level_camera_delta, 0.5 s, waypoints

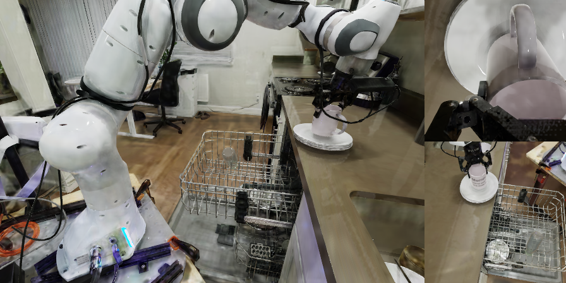R 411 252 703, -7 97 25, -97 -1 -24, 83. Camera 580, 0 45 89, 100 0 0

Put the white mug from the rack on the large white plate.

R501512499500499500460
